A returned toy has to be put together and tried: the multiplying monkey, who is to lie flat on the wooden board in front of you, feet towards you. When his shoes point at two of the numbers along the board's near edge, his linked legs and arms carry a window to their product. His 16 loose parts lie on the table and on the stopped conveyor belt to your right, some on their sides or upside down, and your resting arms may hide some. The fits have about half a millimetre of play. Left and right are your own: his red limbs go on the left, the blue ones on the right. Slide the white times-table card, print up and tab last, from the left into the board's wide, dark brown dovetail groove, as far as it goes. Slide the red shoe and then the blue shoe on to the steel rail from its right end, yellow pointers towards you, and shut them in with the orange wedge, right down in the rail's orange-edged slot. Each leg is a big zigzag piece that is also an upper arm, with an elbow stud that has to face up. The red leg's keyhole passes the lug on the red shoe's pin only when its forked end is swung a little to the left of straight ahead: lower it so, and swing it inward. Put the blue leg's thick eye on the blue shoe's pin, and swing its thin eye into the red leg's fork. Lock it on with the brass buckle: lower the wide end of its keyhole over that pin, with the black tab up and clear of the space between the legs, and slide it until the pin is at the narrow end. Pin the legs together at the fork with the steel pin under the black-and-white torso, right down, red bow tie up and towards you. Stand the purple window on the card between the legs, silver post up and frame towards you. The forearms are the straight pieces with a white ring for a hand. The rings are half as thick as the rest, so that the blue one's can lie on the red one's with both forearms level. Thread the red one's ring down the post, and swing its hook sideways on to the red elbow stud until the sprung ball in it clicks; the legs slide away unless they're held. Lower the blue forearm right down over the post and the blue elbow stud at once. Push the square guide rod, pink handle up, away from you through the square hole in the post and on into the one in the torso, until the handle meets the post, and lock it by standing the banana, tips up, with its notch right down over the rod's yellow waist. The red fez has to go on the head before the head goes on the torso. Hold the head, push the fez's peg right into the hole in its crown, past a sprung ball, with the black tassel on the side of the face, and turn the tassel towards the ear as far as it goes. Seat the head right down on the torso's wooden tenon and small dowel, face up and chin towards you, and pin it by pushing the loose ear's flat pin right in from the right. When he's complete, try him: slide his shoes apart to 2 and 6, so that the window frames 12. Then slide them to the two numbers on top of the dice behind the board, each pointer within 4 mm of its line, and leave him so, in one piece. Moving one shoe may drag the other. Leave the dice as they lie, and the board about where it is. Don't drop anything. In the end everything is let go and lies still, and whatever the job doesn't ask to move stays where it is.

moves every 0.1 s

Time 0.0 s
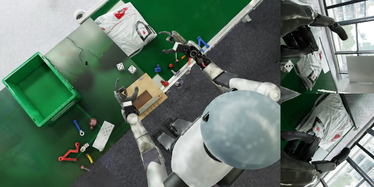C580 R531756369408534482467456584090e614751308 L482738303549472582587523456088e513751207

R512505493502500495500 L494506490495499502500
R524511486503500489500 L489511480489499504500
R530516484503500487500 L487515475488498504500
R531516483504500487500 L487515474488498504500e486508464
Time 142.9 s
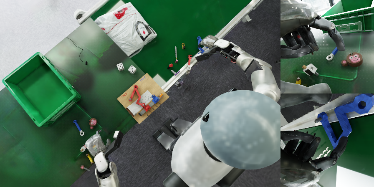C580 R609813382510599500438506578052e653738322 L446772236502597524565517426055e477731144

R501512501505499503486
R502517498504499502487
R501517499504500502492
R499515500
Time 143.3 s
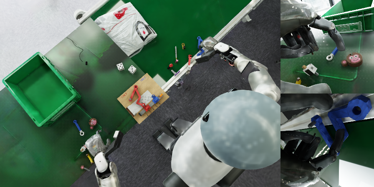C580 R610820382507600507437499577033e649741320 L446772236502597524565517426055e477731144

R499513500
R498508501
R498505501
R499503500500500500480
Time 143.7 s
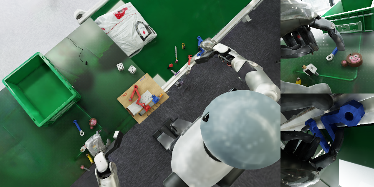C580 R610823383507600507437499577026e645742321 L446772236502597524565517426055e477731144

R500504499500500500480
R500503500500500500483
R500501500500500500490
R500501499500500500492
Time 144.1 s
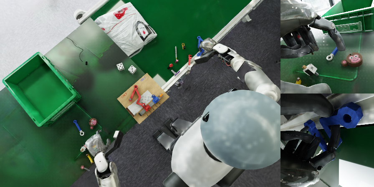C580 R610823383506600507436498577012e644742321 L446772236502597524565517426055e477731144

R500501499500500500492
R501501499499500500492
R501492499
R501483499
R504478501
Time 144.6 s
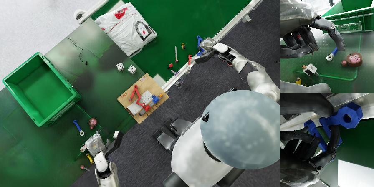C580 R609819382506600506436499577012e648741320 L446772236502597524565517426055e477731144

R505479501
R504487502
R503495502
R502498501
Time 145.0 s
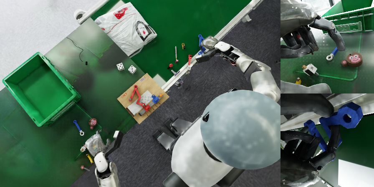C580 R609815382506600506436499577012e653739320 L446772236502597524565517426055e477731144

R501498502
R501499502
R501499502
R500498502
R500498502
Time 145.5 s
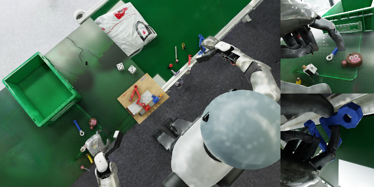C580 R610815382506600506436499577012e653739320 L446772236502597524565517426055e477731144

hold
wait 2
R489497491500497500492
R478494481500494500492
R475495475499493499492
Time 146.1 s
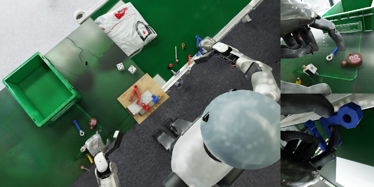C580 R603813378506600507433499574012e654739319 L446772236502597524565517426055e477731144

R476495475499493499492
R475494475499493500492
R476495475499493500492
R475495475499492500492
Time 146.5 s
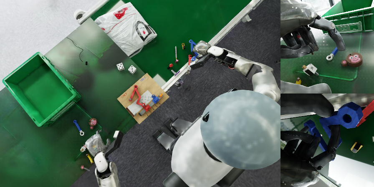C580 R593810369506600507426500567012e655740317 L446772236502597524565517426055e477731144

R473495475499492500492
R473494475499493500492
R472493476500493500492
R472493476500493501492
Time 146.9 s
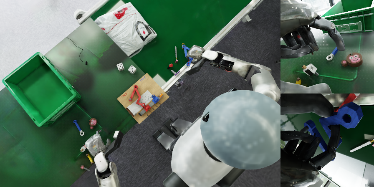C580 R583807359505600507419501559012e654741317 L446772236502597524565517426055e477731144

R471493476499493501492
R472493476499493500492
R471492476499493501492
R471492476499493501492
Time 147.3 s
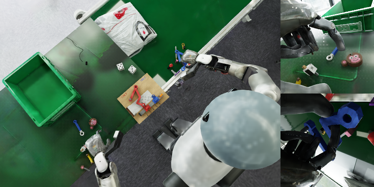C580 R572804350505600506414501551012e650743316 L446772236502597524565517426055e477731144

R471492476500493501492
R471492476500492501492
R471492476499492500492
R470492477499493501492
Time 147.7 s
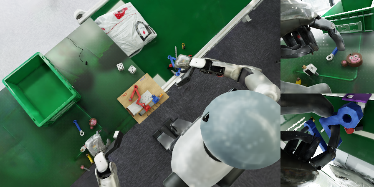C580 R561801340505600505409502542012e644745317 L446772236502597524565517426055e477731144

R469491476499493501492
R471491476499493501492
R470491477500493501492
R471492476500493501492
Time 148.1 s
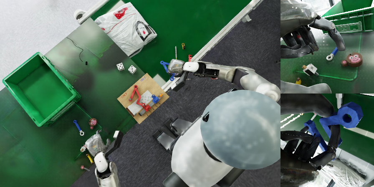C580 R550798331504600505405502532012e636747316 L446772236502597524565517426055e477731144

R470491475499493501492
R470491476499492501492
R470490476499492501492
R471491476499493501492
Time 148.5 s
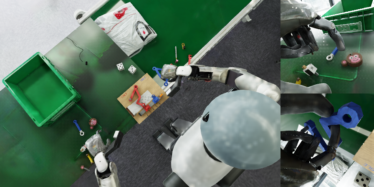C580 R539795322503600504403502523012e627749316 L446772236502597524565517426055e477731144

R471491476499493501492
R471491475499492500492
R470491476500492501492
R472492477500493501492
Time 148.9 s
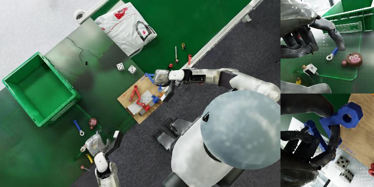C580 R528792313503600504401502513012e616749315 L446772236502597524565517426055e477731144

R476493480499494500492
R480494483499495501492
R484495487500496501492
R487496489500497500492
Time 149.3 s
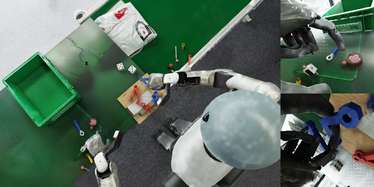C580 R521791307502600503400502507012e609748314 L446772236502597524565517426055e477731144

R491497492
R495502494
R498507496
R498507497
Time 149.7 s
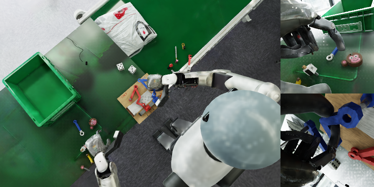C580 R519791306502600504400502506012e607748313 L446772236502597524565517426055e477731144

R499507497500499500492
R499507496
R499507496
R499506496
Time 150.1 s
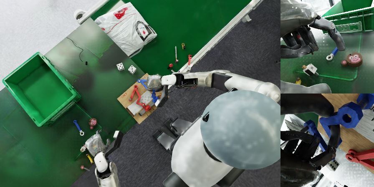C580 R519794306502600504400502506012e607748312 L446772236502597524565517426055e477731144

R499503497
R500501497
R500501497
R500501497
R500501497
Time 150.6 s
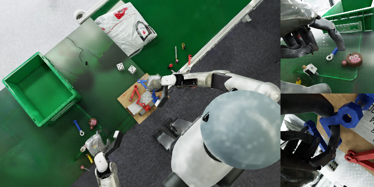C580 R519794305502600504400502505012e606748312 L446772236502597524565517426056e477731144

R500500498
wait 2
R500503499499499500492
R500506499
R500504501
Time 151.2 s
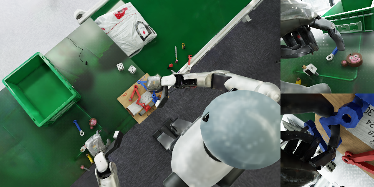C580 R519796305502600503400502504012e606748312 L446772236502597524565517426056e477731144

hold
hold
R500502500
R500504500
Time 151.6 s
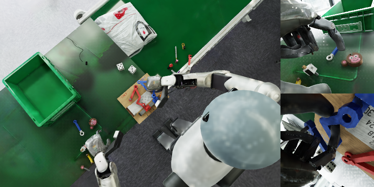C580 R519796305502600503400502504012e606748312 L446772236502597524565517426056e477731144

R500506500
R500506500
R500503500
hold
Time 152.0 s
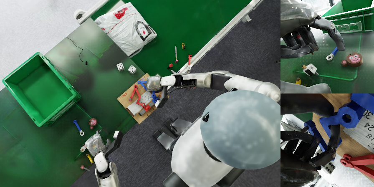C580 R519798305502600503400502504012e606748311 L446772236502597524565517426056e477731144

hold
hold
R500503500
R500506500
R500507500
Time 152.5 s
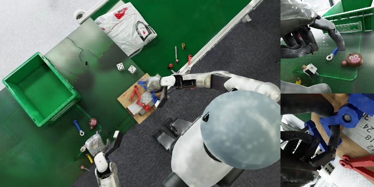C580 R519800305502600503400502504012e606748311 L446772236502597524565517426056e477731144

R500505500
R500505500
R500506500
R500504500
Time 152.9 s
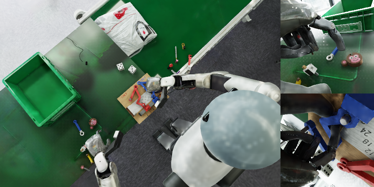C580 R519802305502600503400502504012e605748311 L446772236502597524565517426056e477731144

hold
hold
hold
R499500500500494500492
R498500500500489500492
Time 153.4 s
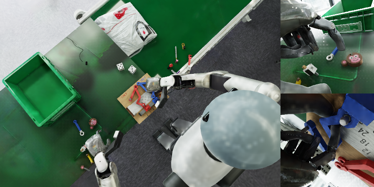C580 R518802304501600503400501498012e604748311 L446772236502597524565517426056e477731144

R498500502500488499492
R498500502500489499492
R498500502501489499492
R498500501501488500492
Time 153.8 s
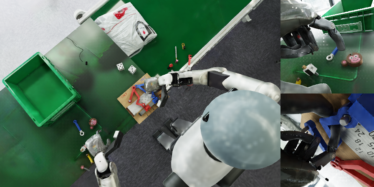C580 R517802304501600503402502481012e601745315 L446772236502597524565517426056e477731144

R499500502500493500492
hold
hold
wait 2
R500500501500500500521
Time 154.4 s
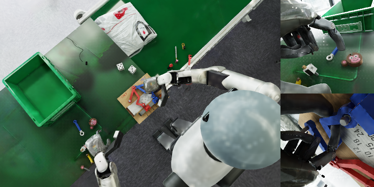C580 R517802305501600503403502477012e600744316 L446772236502597524565517426056e477731144

R500500501500500500521
R500500501500500500512
hold
hold
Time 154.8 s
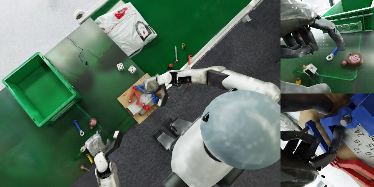C580 R517802305501600503403502477023e600743316 L446772236502597524565517426056e477731145

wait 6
R500490498 L508505512499500500500
R501480496 L515509524497502500500
R500475496 L519509531497503500500
R507480504500504501500 L517507532497503501500
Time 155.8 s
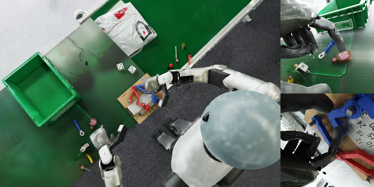C580 R518794303501600503402502478024e602743318 L452776244502598518563513424056e478736152

R513483511500508502500 L518508532497503501500
R519487514499509501500 L517508532498503501500
R523492517499510502500 L518508531498504500500
R525496520499512503500 L518508531497504500500e510517533
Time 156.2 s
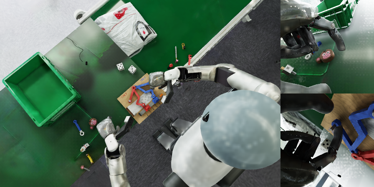C580 R524788310497600502400497492024e613745320 L459781256502599513559510420056e479742164

R528498520498512502500 L517508531497503501500e513516534
R528498520498512502500 L519508533498502500496
R528498521498513502500 L519509532497503500500
R527498520498512502500 L519508531497504500500
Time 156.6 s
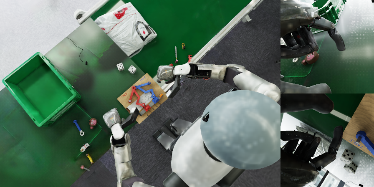C580 R535786319493600500401493510024e626746319 L467785269502600508555506417056e483747177

R527498519498512502507 L518508531497503501500
R527498519498513502507 L518509531497503501500e515506535
R527498519499512502505 L519509531497504501500e516505535
R527497519499512502507 L520508532497503500491
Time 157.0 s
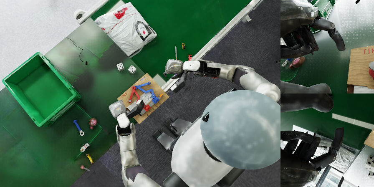C580 R544784327489599499404489528030e637746318 L475789280501600503551502414054e488749190

R527497520498512502506 L519508532497503500491
R527497519498512502500 L518508531497503500500
R528497520498513502508 L510503519
R529497521498514502508 L503499508
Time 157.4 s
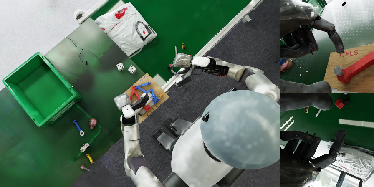C580 R555781336484599499412486545036e648745315 L480792290501600500549499413048e491748201

R526498518498512502505 Le506502502
R526498518498511502510 Le507502502
R527497519498512502510
R525498517499511501506
